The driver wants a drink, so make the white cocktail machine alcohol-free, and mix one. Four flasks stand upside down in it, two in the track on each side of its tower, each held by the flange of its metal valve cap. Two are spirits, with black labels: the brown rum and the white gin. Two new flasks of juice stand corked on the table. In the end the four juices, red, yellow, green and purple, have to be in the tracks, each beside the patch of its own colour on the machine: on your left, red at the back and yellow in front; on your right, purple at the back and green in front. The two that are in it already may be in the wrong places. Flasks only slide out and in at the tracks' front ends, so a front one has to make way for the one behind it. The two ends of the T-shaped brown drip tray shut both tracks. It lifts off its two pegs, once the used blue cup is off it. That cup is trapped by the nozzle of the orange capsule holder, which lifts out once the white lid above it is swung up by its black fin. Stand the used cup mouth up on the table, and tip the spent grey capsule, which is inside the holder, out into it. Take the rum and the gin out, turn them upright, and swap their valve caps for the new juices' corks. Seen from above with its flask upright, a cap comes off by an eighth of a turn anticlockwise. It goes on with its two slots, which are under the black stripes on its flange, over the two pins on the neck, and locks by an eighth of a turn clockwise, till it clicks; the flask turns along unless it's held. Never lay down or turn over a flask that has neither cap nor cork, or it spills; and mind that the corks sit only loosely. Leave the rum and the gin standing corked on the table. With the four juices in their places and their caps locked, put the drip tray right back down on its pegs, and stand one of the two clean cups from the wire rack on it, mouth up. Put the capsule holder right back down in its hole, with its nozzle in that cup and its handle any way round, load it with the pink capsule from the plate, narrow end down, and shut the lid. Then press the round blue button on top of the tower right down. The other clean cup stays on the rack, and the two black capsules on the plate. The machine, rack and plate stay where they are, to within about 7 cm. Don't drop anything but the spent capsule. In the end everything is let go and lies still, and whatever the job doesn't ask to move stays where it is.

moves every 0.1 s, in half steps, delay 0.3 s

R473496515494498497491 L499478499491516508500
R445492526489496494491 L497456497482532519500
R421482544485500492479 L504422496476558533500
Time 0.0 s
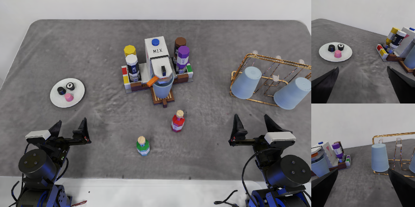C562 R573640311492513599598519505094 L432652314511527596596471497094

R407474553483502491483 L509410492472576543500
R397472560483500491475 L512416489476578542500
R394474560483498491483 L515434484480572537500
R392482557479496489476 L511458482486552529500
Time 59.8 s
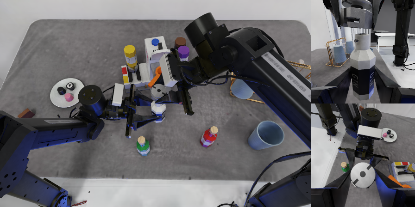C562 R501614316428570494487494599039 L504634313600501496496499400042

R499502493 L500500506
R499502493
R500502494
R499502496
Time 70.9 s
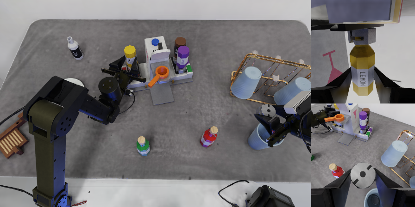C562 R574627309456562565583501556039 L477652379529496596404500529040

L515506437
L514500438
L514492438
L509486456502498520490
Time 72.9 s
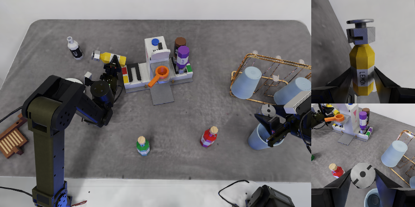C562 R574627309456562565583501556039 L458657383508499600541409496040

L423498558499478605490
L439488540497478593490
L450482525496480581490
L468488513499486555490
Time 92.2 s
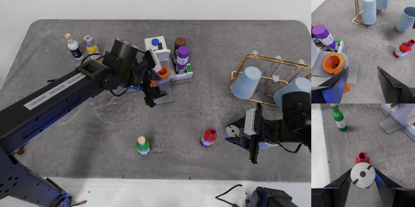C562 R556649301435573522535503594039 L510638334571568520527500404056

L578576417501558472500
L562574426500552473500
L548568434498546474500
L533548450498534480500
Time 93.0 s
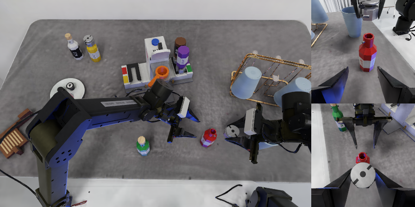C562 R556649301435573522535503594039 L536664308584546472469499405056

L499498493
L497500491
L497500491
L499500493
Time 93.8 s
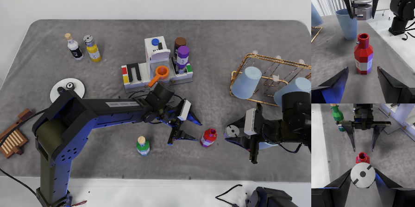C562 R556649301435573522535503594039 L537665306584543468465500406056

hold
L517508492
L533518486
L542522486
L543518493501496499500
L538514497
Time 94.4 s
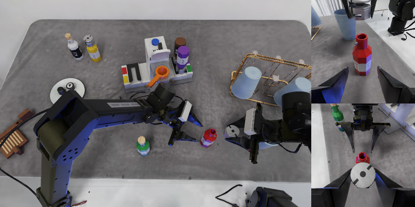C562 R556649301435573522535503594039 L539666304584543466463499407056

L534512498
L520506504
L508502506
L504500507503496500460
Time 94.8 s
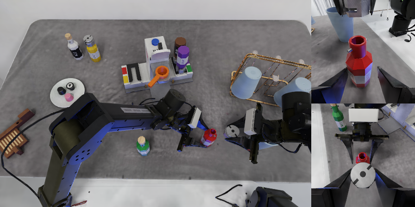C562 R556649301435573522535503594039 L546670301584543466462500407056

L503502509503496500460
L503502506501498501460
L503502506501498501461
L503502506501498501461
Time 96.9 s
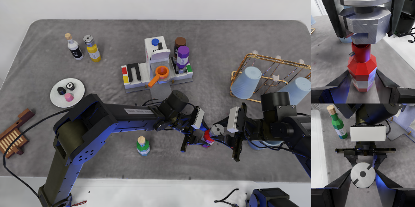C562 R546650303433571522536505593039 L548670301584543467463500407040

R501510504
R501518504
R500522506
R500524506
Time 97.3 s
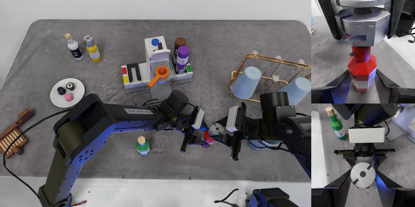C562 R545651303433570523537505593039 L548670301584543467463500407040

R500526503
R503530500
R503520500
R503510500
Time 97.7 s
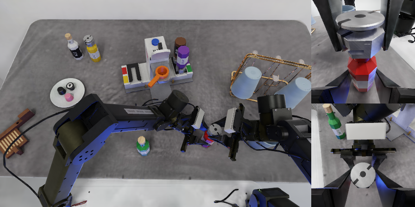C562 R545653304432569524537504593039 L548670301584543467463500407040

R503506500
R503506500
R503506500
R503506500
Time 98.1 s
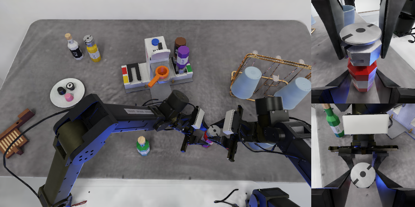C562 R545656304432570524537504593039 L548670301584543467464500407040

R503506500
R503504500
R503504500
R503504497
R503504500499520499490
R503504500499540499490
R504504502496554498490
R504504502494558500490
R506504503494560503490
R507506502494562503490
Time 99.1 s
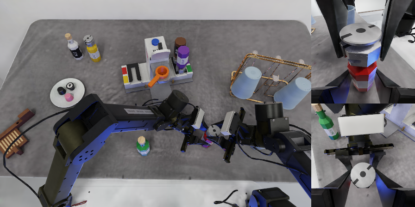C562 R545656304437569535550502586039 L548670301584543467463500407040

R507506499494562503490
R507506499494560503490
R509508497494554505490
R507508496496548504490
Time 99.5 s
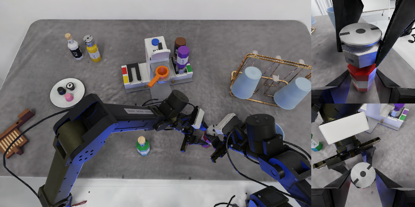C562 R545656305454570555578502562039 L548670301584543467464500407040

R504506496496528504490
R504508496496512501490
R503508494494506503490
R503508494494506503490
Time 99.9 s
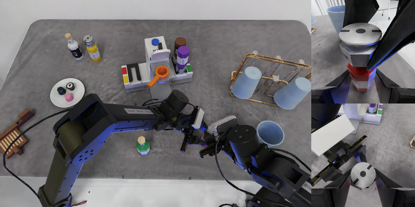C562 R545656305472569566593503536039 L548670301584543467463500407040

R503508494494504503490
R503508494494504503490
R503508494494504503490
R503508494494504503490
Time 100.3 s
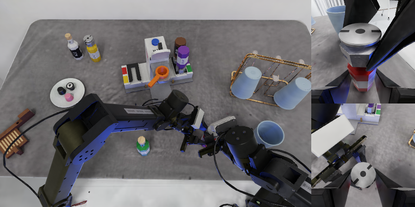C562 R545656305473569567594502535039 L548670301584543467463501407040

R503506494494504503490
R502506496494502503490
R502506496 L501500501500498500519
R502506496 L500500503500498500519
R500504494 L500498500501500499516
R500504494 L499488487497510491500
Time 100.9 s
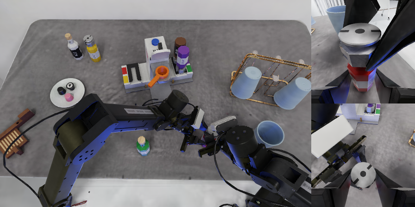C562 R546656305473570567594504533039 L548670301584543467463500407041

R500506494499496496490 L499486487497510491500
R502506496500496494490 L499490490497508494500
R500504497 L500496494
R502504496
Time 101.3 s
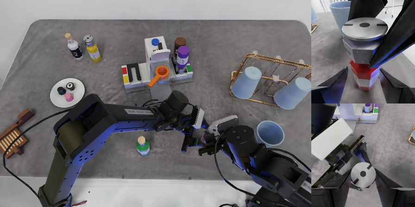C562 R546656305474570567595506531039 L548671303584545470467500406058

R503506497
R503506497 L477486508
R502504496 L454476518
R502504496 L448472521
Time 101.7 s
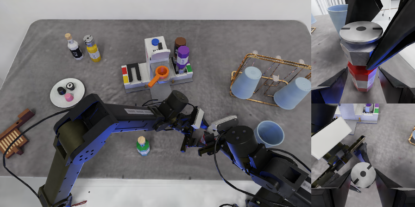C562 R545656305474570567595506531039 L548671302584543468464500407058

R503504497 L456474517
R502504496 L462458500500488500500
R502506496 L462438494499474496500
R501490499 L453404502499444487500
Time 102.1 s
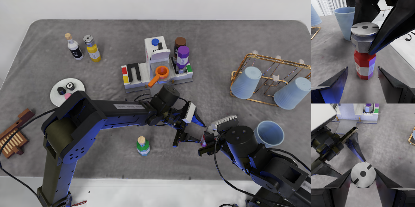C562 R545656305474570567595506531039 L541667305585543468465500406058

R499472499 L440388509498422480500
R483452508501490499490 L433388522501408466500
R464434523507484502490 L427402530503402456500
R436402543513476505490 L431422531507408455500
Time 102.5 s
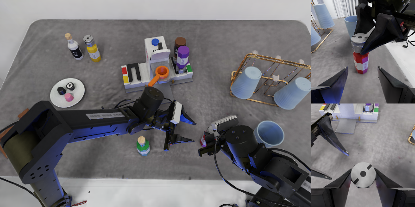C562 R546656304475572565595505531039 L531655304591540488486500401058

R419384554515470505490 L437428532513418452500
R410378556517468506490 L451444526514438462500
R413382553515466505490 L460452521514454471500
R423392547515470505490 L477470513508474482500
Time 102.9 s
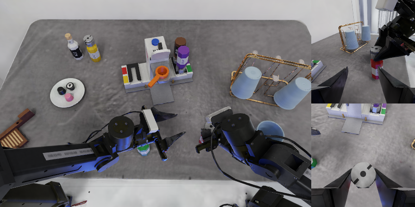C562 R540648307472576559592503540039 L518641306590518541541502409058

R432402541515472505490 L488486508503486492500
R448420532513480505490 L494492505500494497500
R459434527514484506490 L494494503
R475452517512490508490 L494494503
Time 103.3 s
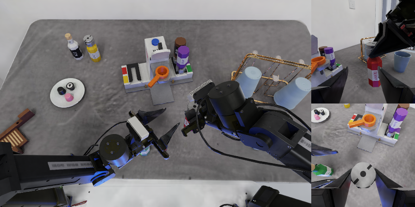C562 R528633314462575555584502555039 L513635309579502562562501421058

R483460513512494508490 L496494504
R487462512512496508490 L497496503
R487462515514496509490 L499496501
R487462515514498509490
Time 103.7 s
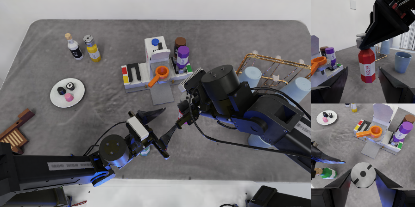C562 R522626317459575551579501562039 L512634309578502563563501422058

R485462514514498509490
R490470512512498508490
R493482507507498505490
R496492504
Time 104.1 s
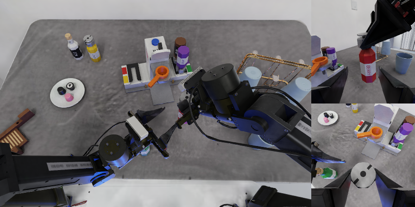C562 R521625318457574552578501563039 L512634309577502563563500423058

R499496501
hold
hold
L517504512500494497500
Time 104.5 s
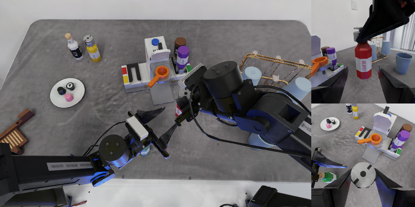C562 R520622319455571554577500563039 L512634309577502563563500423058

L535506523499488496500
L539504530499490496500
L534498534500494497500
L530500532
L529504528
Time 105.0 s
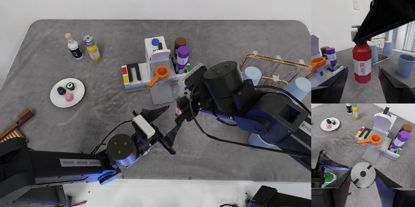C562 R520622319455571555577500563039 L517634312575501566566499425058

L516508515
L507508505
L503506500499502501460
L503506500499502501460
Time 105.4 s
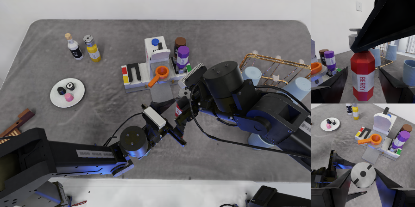C562 R520622319455571555577500563039 L522633318573499569569498427058

L501508501499502501460
L500508500499502501461
L500506500499502501461
L500506500499500501461
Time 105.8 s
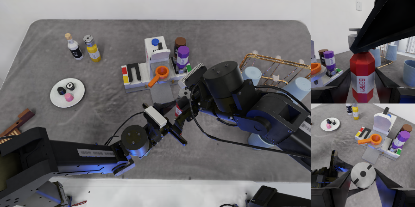C562 R520622319455571555577500563039 L523633318573499568568498427040

L500508500
L500506500
L500504500
L500504500
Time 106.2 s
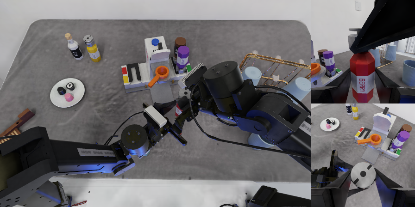C562 R520622319455571555578500563039 L523633318573499568568498427040

L500504500
L500504500
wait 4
R499498501501500501520
R499498501501500501520
R499500501500500500517
R504514496496500496500 L500472500506500492490
R507516496495500494500 L500468500507500490490
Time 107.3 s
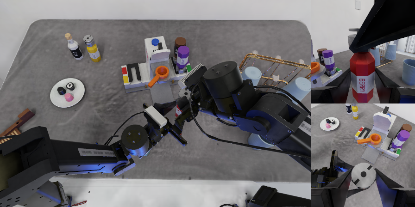C562 R520621319454570556578500563048 L523636318574503568568498426040

R506512497 L500474500506500492490
R504508499 L500484500503500494490
R501504499 L500490500
L500496500
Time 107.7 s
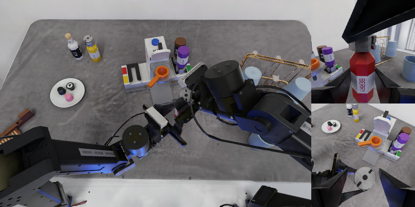C562 R520621319454570555577500564058 L523636318574503568568498426040

R513484485
R525464471
R538458467503492503500 L478502515488500490490
R545470469506482503500 L458504528477500478490
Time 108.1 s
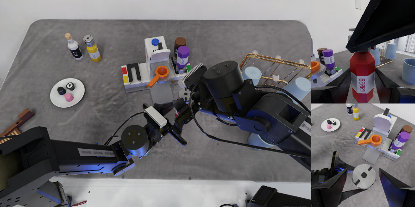C562 R520621318455571555577500564058 L523635318574501568568498426040

R569496474508458506500 L425508545458500460490
R587512476512436510500 L406508552443502447490
R597528481512452510500 L403504546432504435490
R597534484512472513500 L411502539426504429490
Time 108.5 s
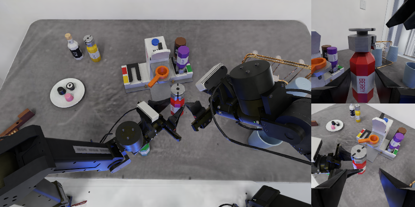C562 R529615314449568553573500569058 L517635322573501569568485428040

R608536484508508506500 L428502523425506428490
R612532483504532502500 L437502515425506428490
R600524481501540499500 L453506508423506426490
R587522482500538500500 L462508506423504426490
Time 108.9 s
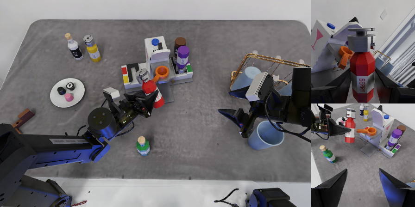C562 R551621313437562547560501580058 L497635333571500570552433447040

R560514485499528501500 L473510506423504426490
R541510489499520501500 L477508510426502426490
R516504494500508503500 L485516516426502426490
R500500494 L489524524425502425490
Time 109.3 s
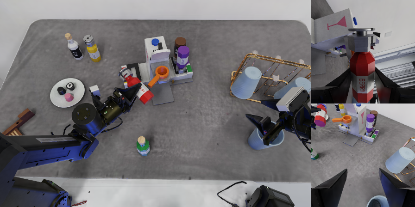C562 R571627310453562562579499561058 L488636336571500570512401488040

R493496495 L495528532426502424490
R492496497 L496526539429500424490
R493496498 L497530547429500424490
R494496497 L497534552429500424490
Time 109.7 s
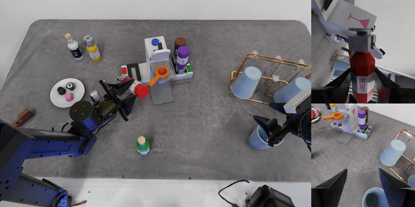C562 R575628309457563565583500555058 L484639340571500571466412534040

R496498498 L497536547433500431490
L497534541440502438490
L499528531455502452490
L499522523466500463490
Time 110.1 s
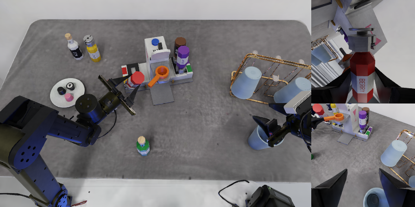C562 R575628309456562565583500556058 L483646350569499573434459562040

L500512508481502479490
L499508501492502491490
L500506497
L501508499
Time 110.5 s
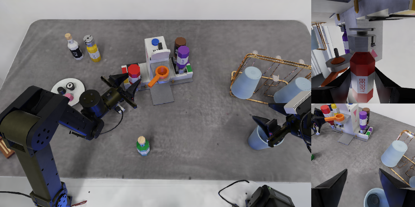C562 R575628309456562565583501556058 L483650356568499573427495568040

L500508497
L500508497
L500506497
L500506497
L500504500
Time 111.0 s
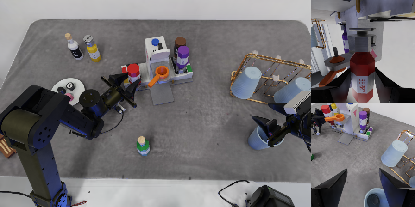C562 R575628309456562565583501556058 L483650356568498573427498568040

hold
hold
hold
L498508515
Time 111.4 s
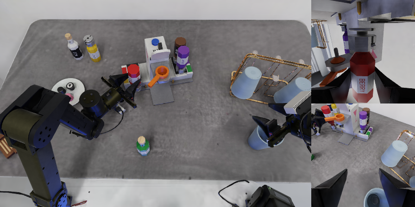C562 R575628309456562565583501556058 L483651356568499573427498568040

L495516530497500500490
L496520525
L498520515
L501512504
hold
L497500514
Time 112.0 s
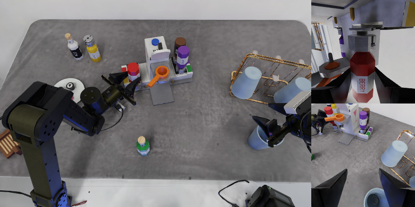C562 R575628309456562565583501556058 L482654360568500573427499568040

L494498522
L492500532
L492502535
L491502544
